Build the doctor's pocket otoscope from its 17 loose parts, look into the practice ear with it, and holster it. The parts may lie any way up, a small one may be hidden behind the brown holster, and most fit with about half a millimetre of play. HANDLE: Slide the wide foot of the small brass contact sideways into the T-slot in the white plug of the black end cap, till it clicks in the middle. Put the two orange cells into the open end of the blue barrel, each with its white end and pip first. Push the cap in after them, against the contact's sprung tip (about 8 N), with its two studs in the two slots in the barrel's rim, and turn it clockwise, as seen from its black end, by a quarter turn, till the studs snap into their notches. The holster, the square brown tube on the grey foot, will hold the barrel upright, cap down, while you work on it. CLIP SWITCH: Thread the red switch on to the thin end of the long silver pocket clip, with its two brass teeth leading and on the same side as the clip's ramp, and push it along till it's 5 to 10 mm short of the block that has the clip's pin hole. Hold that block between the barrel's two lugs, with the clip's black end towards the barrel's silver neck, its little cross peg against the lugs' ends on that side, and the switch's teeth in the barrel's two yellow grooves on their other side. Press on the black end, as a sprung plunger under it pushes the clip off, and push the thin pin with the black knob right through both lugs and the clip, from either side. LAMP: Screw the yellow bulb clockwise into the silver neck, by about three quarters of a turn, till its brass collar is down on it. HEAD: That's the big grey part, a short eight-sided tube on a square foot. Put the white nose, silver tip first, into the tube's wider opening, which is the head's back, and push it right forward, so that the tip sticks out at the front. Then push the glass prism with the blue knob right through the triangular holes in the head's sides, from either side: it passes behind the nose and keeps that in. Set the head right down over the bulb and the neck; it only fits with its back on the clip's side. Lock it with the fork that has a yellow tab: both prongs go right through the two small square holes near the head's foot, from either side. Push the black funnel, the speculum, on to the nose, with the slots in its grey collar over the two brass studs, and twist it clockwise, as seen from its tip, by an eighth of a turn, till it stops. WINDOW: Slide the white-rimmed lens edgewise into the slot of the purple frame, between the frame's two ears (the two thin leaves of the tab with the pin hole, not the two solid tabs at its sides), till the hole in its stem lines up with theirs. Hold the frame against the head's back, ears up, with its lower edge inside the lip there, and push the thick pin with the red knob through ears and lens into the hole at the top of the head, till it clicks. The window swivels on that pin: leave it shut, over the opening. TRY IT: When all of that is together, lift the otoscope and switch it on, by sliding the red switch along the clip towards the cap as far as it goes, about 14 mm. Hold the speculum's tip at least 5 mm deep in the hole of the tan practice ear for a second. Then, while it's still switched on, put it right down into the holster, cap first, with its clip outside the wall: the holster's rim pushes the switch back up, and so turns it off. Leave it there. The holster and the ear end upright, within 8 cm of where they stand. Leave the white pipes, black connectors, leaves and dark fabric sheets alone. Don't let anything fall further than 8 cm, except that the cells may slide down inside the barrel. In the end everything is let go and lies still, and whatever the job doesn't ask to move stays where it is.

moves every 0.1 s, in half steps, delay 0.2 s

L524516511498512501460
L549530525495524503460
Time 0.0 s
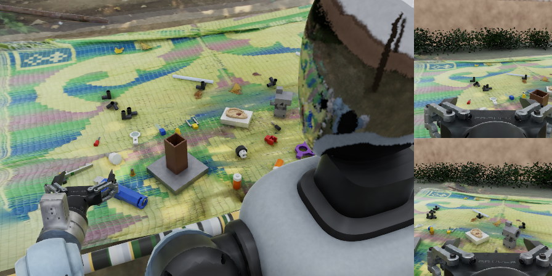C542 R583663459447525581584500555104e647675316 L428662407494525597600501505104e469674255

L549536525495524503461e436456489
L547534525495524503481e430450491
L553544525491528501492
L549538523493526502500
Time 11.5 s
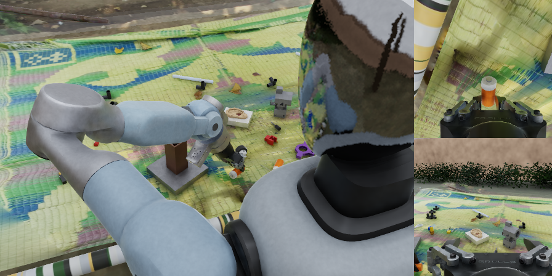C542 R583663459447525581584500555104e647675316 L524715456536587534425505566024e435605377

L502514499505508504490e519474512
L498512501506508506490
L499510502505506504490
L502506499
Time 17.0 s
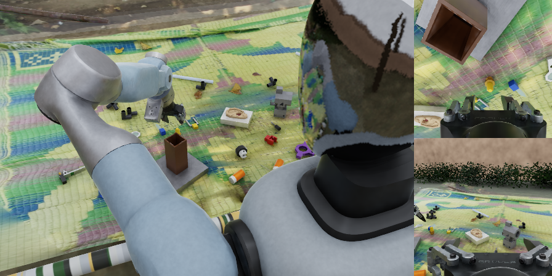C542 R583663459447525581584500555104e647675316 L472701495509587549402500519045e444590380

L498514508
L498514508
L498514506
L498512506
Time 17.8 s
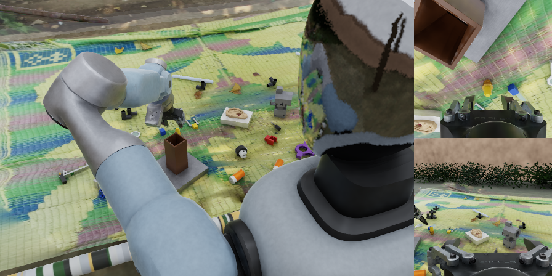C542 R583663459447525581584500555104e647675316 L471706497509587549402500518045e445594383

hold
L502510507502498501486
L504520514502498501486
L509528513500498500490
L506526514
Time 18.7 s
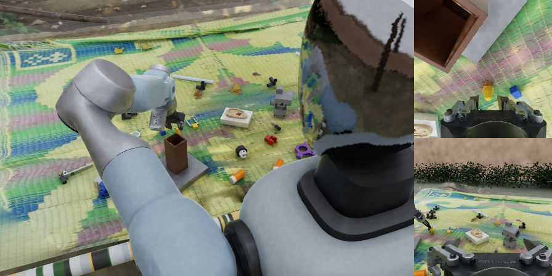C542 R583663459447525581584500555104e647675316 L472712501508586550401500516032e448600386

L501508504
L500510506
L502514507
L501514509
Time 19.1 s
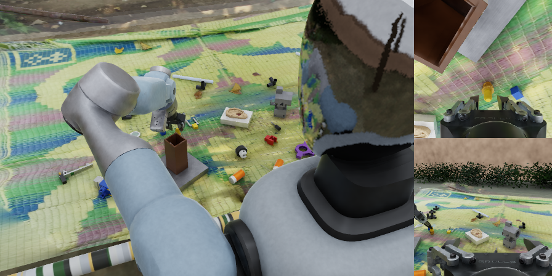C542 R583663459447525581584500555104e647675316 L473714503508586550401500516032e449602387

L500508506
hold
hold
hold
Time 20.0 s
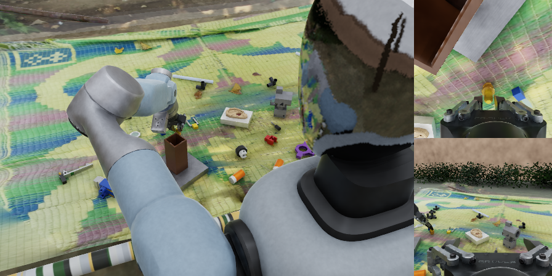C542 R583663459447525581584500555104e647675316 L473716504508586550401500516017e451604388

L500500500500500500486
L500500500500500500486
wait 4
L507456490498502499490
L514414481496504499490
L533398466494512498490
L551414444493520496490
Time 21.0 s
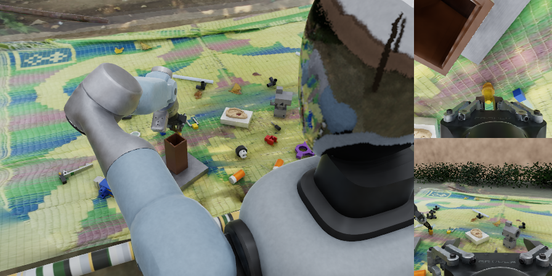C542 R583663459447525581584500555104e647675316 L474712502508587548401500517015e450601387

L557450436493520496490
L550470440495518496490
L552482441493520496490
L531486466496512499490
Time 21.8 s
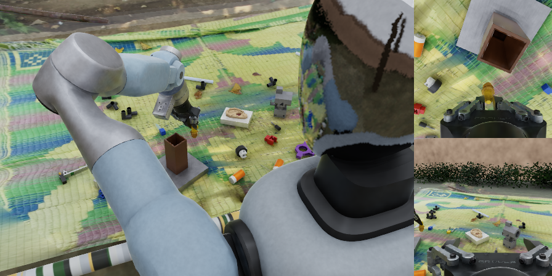C542 R583663459447525581584500555104e647675316 L490697482521590538408505539015e445583378

L528504463500514500490
L539508455504520499490
L551512442505524497490
L547522443506524500490
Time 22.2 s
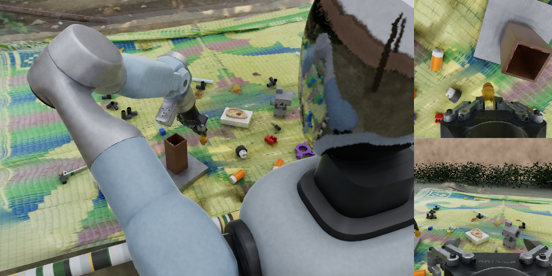C542 R583663459447525581584500555104e647675316 L497697473527589536413506550015e445579376

L542530446508524500490
L538532451508522500490
L522520469504512499490
L512524483502506501490
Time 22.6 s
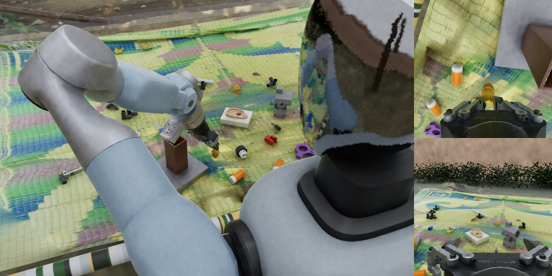C542 R583663459447525581584500555104e647675316 L506702463533587536423502564015e443579375

L505530491504504501490
L508536488e490528505
L508528488502504501490e489526503
L509520492
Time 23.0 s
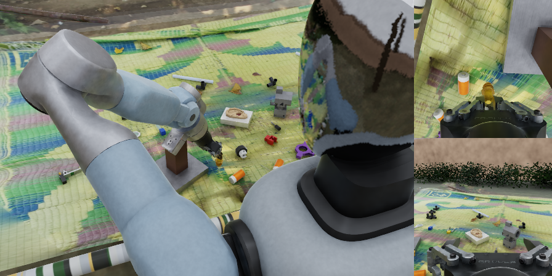C542 R583663459447525581584500555104e647675316 L508707459534587537427500568015e442581375

L510514495502504499490
L507512496
L506514495
L504516495
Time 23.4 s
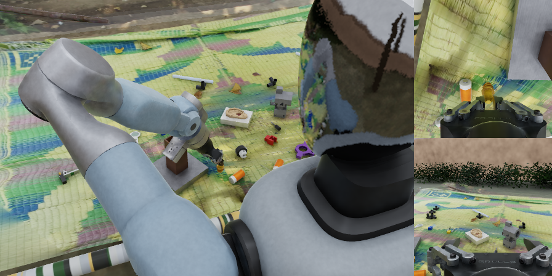C542 R583663459447525581584500555104e647675316 L509711458535586537428498570015e441585376

L506514495502502501490
L503508497
L503504497
hold
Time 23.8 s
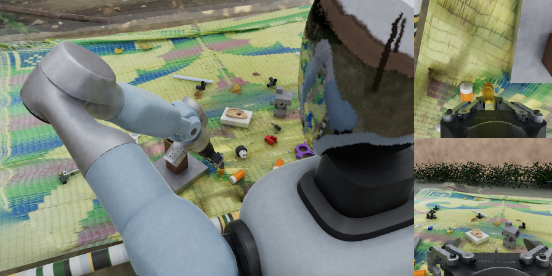C542 R583663459447525581584500555104e647675316 L510714457535586538429498570015e441586376

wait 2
L502506501
L502512501
L500514500
L498514501
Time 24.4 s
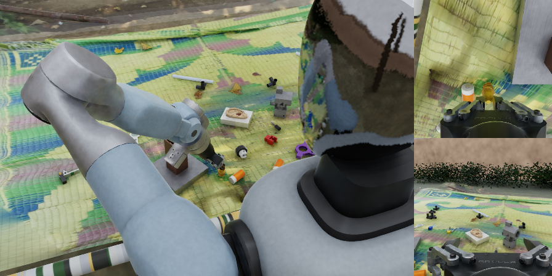C542 R583663459447525581584500555104e647675316 L510715457535586538429498571015e441587377

L498514501
L500500500
L500500500500500500490
L500498500
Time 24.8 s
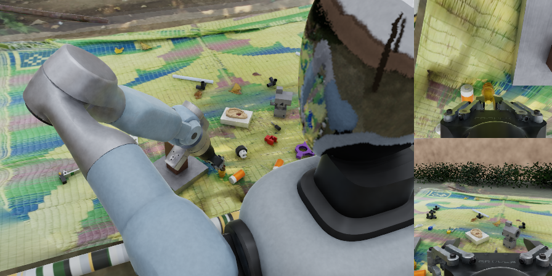C542 R583663459447525581584500555104e647675316 L511716458535585538429498571015e441588377

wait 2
L500500500500500500516
L500500500500500500516
L500500500500500500514
hold
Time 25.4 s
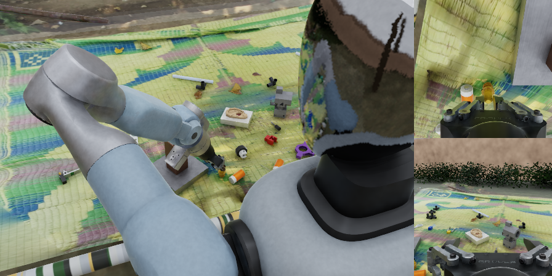C542 R583663459447525581584500555104e647675316 L511716458535585538429497571021e441588377

hold
hold
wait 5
R471512499495490490460 L495486496
R442522497490480478460 L492470493
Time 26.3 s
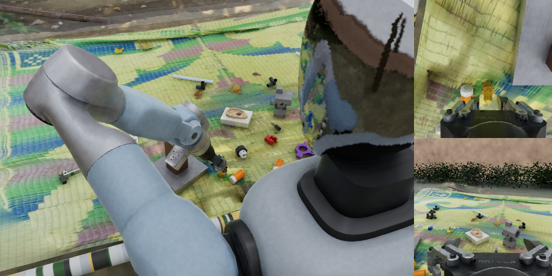C542 R583663459447525581584500555104e648674317 L511716458535585538429497571030e441588377

R458510500494486486460e566454552 L493474496
R458510500494486486471e570442559 L495476496
R443530495486480477483 L494470492
R459516498492486485492 L495476496
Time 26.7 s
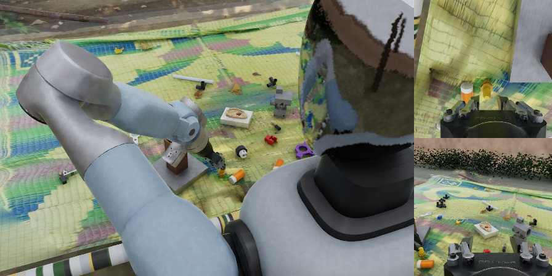C542 R575666459442534574578494563058e657669327 L509712457535585538429498571030e440585375

R460512500494486486500e554428575 L495476496502498501500
R444524498490482478500e577376616 L490472491
R461520496493486483500 L493476496
R461520496493486483500 L490480493504498501500
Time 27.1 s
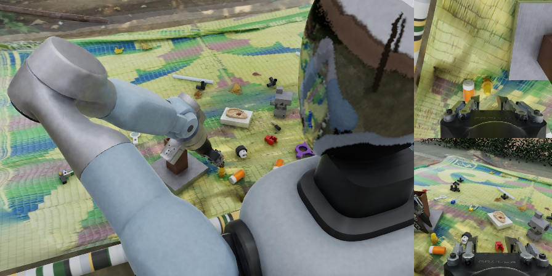C542 R565670458439547564569490572046e668656343 L508708455535585539429497570030e438582372

R446524500488482478500e525372631 L483478486505496504500
R461512503495486484500e518384598 L486482491
R467516505495486482500 L488482490502498501500e482496478
R447528496488482478500 L479480485504496501500e478494470
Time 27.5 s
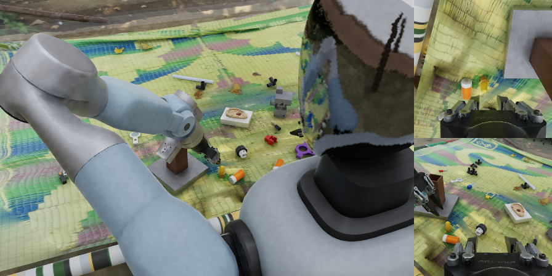C542 R555674457439558554558487580046e675631366 L505703454533585542427494569030e436579368

R479520508494488479500e434260607 L488482492
R464532501490486478500e410350596 L488482490504498501500
R445534496487480475500 L479480487505496504500
R460516500495486484500 L484484491
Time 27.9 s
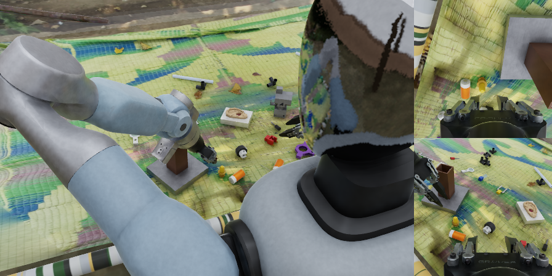C542 R547677457442568544548486586046e667590387 L502700452531584544426492567030e433578364

R461516503495486484500 L487486488504498501500
R446526498488480478500 L477482487505496504500
R458512506494486486500 L484488491
R462516507494488486500 L486486490504498501500
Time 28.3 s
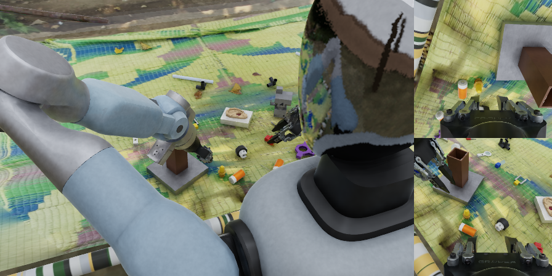C542 R538682455447579532535486593046e649575401 L498697450529583548425489565030e430576359

R447524496488482478500 L477484485506496502500
R457510504494486486500e411462531 L482486490
R460512509494488486500e406468526 L485486487503498503500
R451524502490482478500 L477482487505496504500
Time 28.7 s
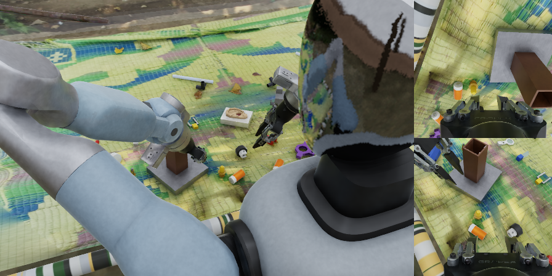C542 R529685454455587521523488597046e632568411 L495695448526582551423486563030e428574355

R456512505494486486500 L485488489e485502474
R462518509493490488500e407488515 L486488490504498501500e484504476
R455530503491486483500e382490516 L485484489506496502500
R456524507495486484500 L485486489503496503500
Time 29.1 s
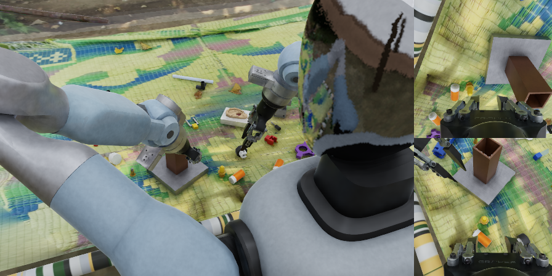C542 R520688454463592511511493599046e612563416 L491692446524581554422483560030e425573350

R476528511499494491500 L490490491502498501500
R483532507499498498500 L489492495504498501500
R487534500499498498500 L489494495
R489526501e469508505 L495494494
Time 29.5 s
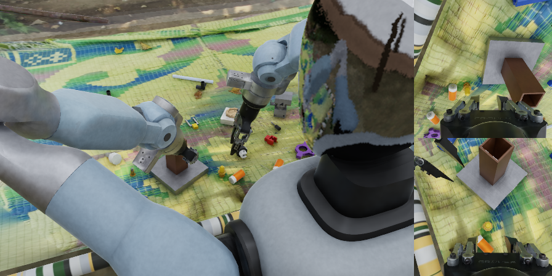C542 R513694455471596505503496600046e595563419 L488690444522580556421480558030e424573346

R491520501499498498500e472504502 L495494496
R497518503 L494494498502498501500
R497516503 L494496498
R496514501 L497496497
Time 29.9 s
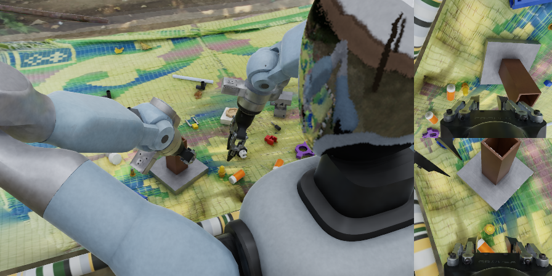C542 R511699454472596504502497600046e590565421 L487689443521579557421480558030e423573344

R494514500500498500500 L495496496
R494514500 L495496496
R498508501 L496498499
R498504501
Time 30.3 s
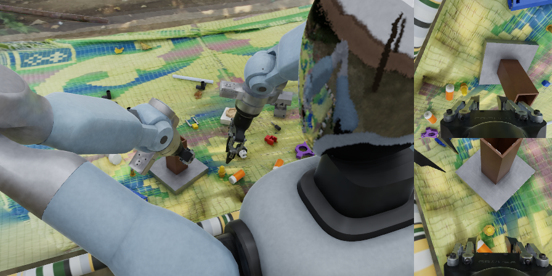C542 R510702455473596503501497600046e588567422 L486688443521579558420479557030e422573342

R499500502
hold
hold
R496512499499500498485
R492524500499500498485
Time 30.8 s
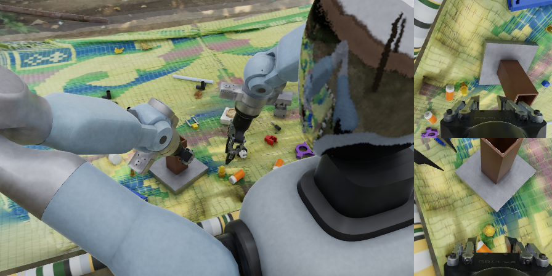C542 R510702455473596503501497600046e587568422 L486688443521579558420479557030e422573342

R490532497498500499490
R490530499
R494518500
R494514500498500499500
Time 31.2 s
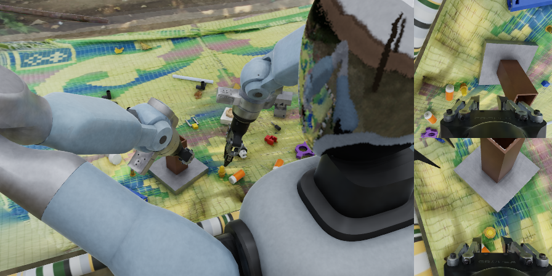C542 R509707455474597503501498600032e585571424 L486688443520579558420479557030e422573342

R494516500
R494520498e501522511
R496512499e507518511
R496510501
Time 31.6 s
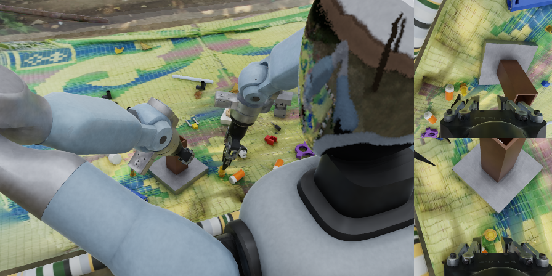C542 R508710455474597502501498600032e584573425 L486688443520579558420479557030e422573342

R496510501
R496514501
R494516500
R496510501
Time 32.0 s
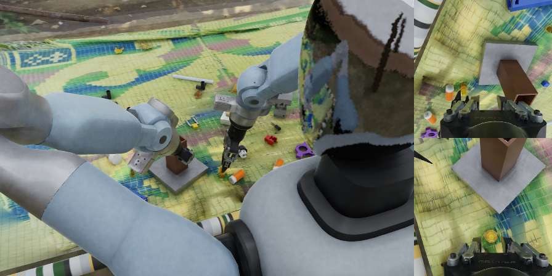C542 R507713454474597502501499600032e584576426 L486688443520579558420479557030e422573342

R498504499
hold
hold
hold
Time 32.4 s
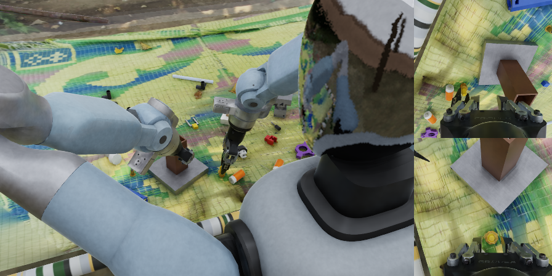C542 R507714454474597502501499600032e583577427 L486688443520579558420479557030e422573342

hold
R498500499498500499468
R498500499498500499468
R500500500500500500479
R502500499500500500486
R501500498500500500486
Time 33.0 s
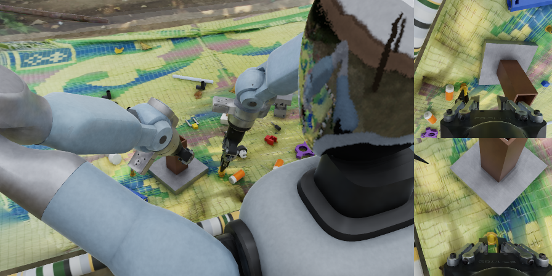C542 R506714455474597501501499600015e583577427 L486688443520579558420479557030e422573342

R501500498500500500486
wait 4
R513474504499504502490 L492502498498508506537
R526446512498506506490 L483504495497514510537
R529432521498506506490 L478502497497516510526
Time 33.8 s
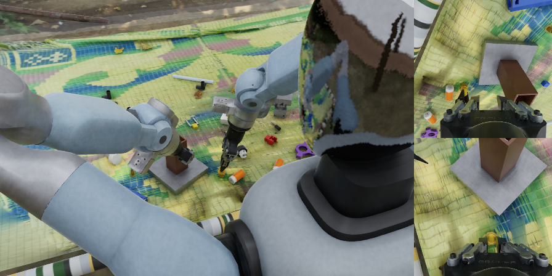C542 R507714455474597501501499600015e584577427 L486688443521579557421479558035e422573342

R542448526500510508490 L478504497496516507509
R555462525498514512490 L475502499496516507500
R565468526498516512490 L473502498495516509500
R536480513498508506490 L485500502498508506500
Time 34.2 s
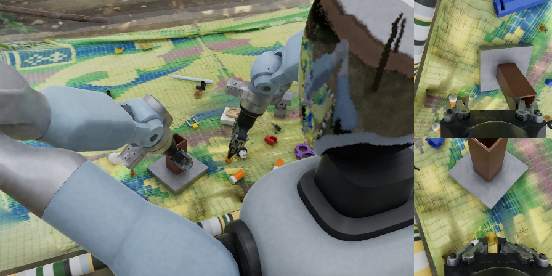C542 R514703459468595502508500600015e595571424 L482689441523582552431476568067e423571341

R538484512499508510490 L487502502498508506500
R554480516497514516490e566492483 L482504497496516507500
R572480524497518516490e580494477 L477502499496516507500
R567478514497518518490 L475502501495516509500
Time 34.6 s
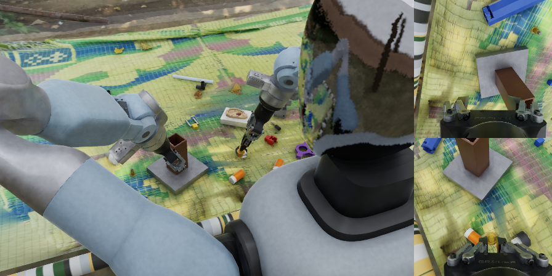C542 R523698462461592504516503599015e608570422 L479690440523585547439475575067e425569342

R570480509496520520490 L475504499495520509500
R558486503497516516490 L479502500498516508500e501498502
R553486497496516520490 L473502498497518510500
R556484494496520526490 L473504494495524511500
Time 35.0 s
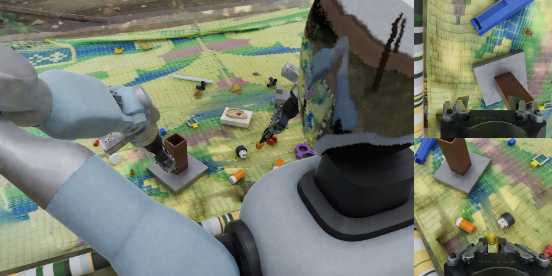C542 R537694466450586508528508596015e627571416 L474691439523588541451474583067e427567343

R562488488496524528490e616548442 L467506498494524513500
R550486480495522530490e612556436 L467504498494524513500
R537486476497522530490 L468504496493524510500
R533488475497522530490 L466504496493524510500
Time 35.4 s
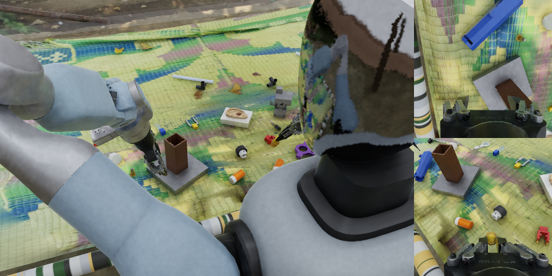C542 R548691464436576514540516590015e647578406 L468693437522592533469474592067e429565345

R521486471496520532490 L465506498494526513500
R516486474496520532490 L468508496494526513500
R511486472497520530490 L468508494492524512500
R504484472499520531490 L468510494492524512500
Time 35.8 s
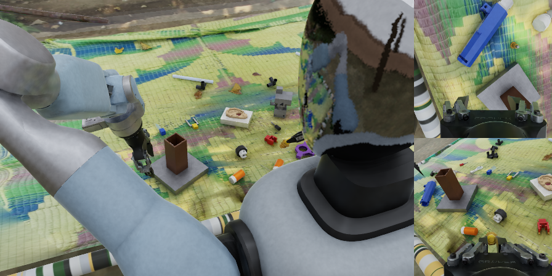C542 R554688460424560524548529583015e664591392 L461693435520595524490477597067e432564349

R496480472498518533490 L470510495494526513500
R494480473498518533490 L469508493494526513500
R496484472499518531490 L469508493492526512500
R494488467497516530490 L468510494492526512500
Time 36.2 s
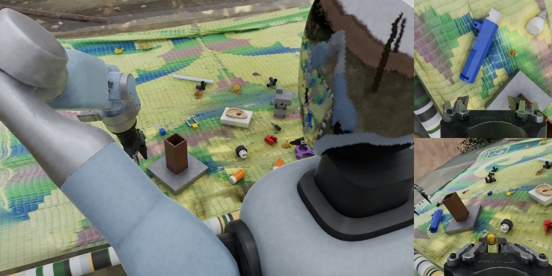C542 R555684455416541535552541575015e673602380 L454695433514598516510482598067e435563353

R490484470497516530490 L470514495492526512500
R489484476499518531490 L471516493493524510500
R487484475499518531490 L471524493493524510500
R489486476497518530490 L473532492493522510500
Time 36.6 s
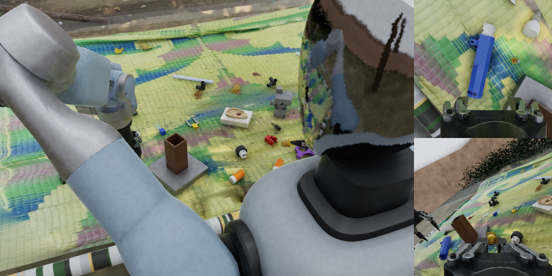C542 R554680451414521547550553568015e673603379 L447697432507599509531489595067e438563357

R492492485499510518490 L487524494496512505500
R495500490498506512490 L495522496498506501500
R497496495501506511490 L494526498498506501500
R498498493499506510490 L497528497
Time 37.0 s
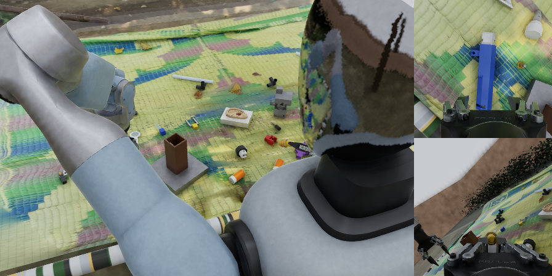C542 R552677447417507555547562563015e675613376 L442701431502600505542495590067e439565361

R499498496500504508490 L499522496498504501500
R497498495500502506490 L499518498
R499500496500502506490 L499518498
R499500496500504506490 L499518498500504500500
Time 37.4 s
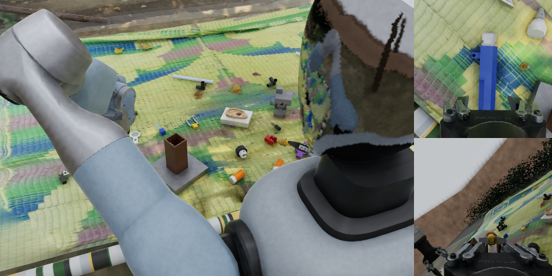C542 R551676446419501558545565561015e676618374 L441705430501600504545496589067e440567363

R499500496498504506490 L499518498e514502517
L501516496e518498516
L499508496
Re500510492 L501504496
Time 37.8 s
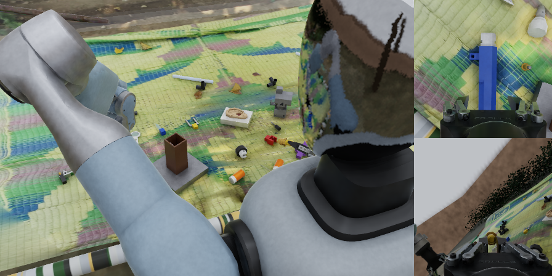C542 R551675446420498560544567560015e676622373 L440708431500600504547496588067e441568365

Re500510492 L502504499
L502502499
L503502497
L503502497
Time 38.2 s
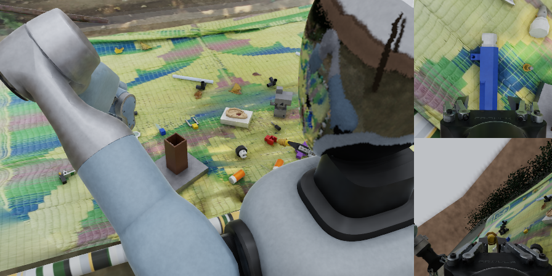C542 R551675446420498560543568560015e676622372 L440708430500600504547496588067e442568366

L503504497
L503502497
L503502497
L503502497
L503502497
L503502497
L502502499
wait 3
L502514501498500499486
L501526502498500499486
L501532502500500500490
L501530504
